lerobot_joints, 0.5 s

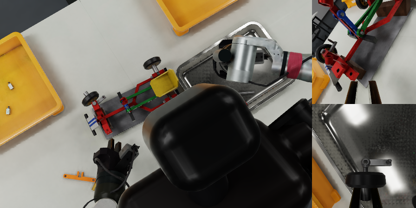R joints -19 -60 30 -117 -29 74 79, 287 -321 77, 25 -14 -96, -84 46 -29, 14. L joints -8 56 -58 -117 -60 32 39, 234 124 84, 72 -45 -53, -70 -47 -54, 16. Camera 89 63 1285, 15 -9 -98, -53 -85 0
{"right_j1.pos": -19.1, "right_j2.pos": -60.5, "right_j3.pos": 29.6, "right_j4.pos": -117.3, "right_j5.pos": -28.5, "right_j6.pos": 74.3, "right_j7.pos": 78.9, "right_grip.pos": 29, "left_j1.pos": -8.4, "left_j2.pos": 55.7, "left_j3.pos": -58.1, "left_j4.pos": -117.5, "left_j5.pos": -60.4, "left_j6.pos": 32.2, "left_j7.pos": 39.0, "left_grip.pos": 32}

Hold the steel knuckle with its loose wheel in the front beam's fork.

{"right_j1.pos": -19.0, "right_j2.pos": -61.8, "right_j3.pos": 28.5, "right_j4.pos": -119.6, "right_j5.pos": -29.9, "right_j6.pos": 75.8, "right_j7.pos": 79.4, "right_grip.pos": 0, "left_j1.pos": -8.4, "left_j2.pos": 55.7, "left_j3.pos": -58.1, "left_j4.pos": -117.5, "left_j5.pos": -60.4, "left_j6.pos": 32.2, "left_j7.pos": 39.0, "left_grip.pos": 32}
